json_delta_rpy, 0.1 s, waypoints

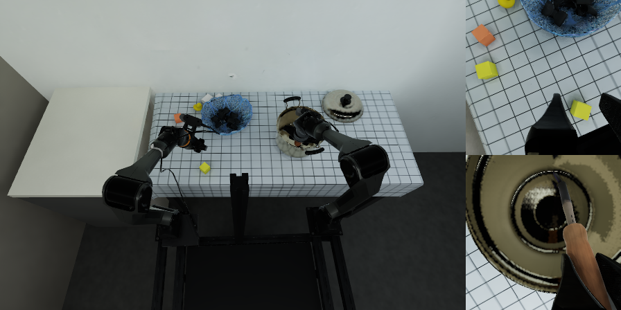R 313 -231 136, 27 -18 -95, -51 -86 2, 30. L 300 199 154, 40 -19 -90, -44 -90 0, 50. Camera -197 43 1008, 46 1 -89, -3 -100 -2

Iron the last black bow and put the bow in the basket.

{"right": {"position": {"x": 2.9, "y": 3.8, "z": -8.3}, "rotation": {"roll": 1.2, "pitch": -0.7, "yaw": 0.6}, "grip": 0.00}, "left": {"position": {"x": 0.6, "y": -0.1, "z": 0.3}, "rotation": {"roll": 0.2, "pitch": 0.2, "yaw": 0.0}, "grip": 0.51}}
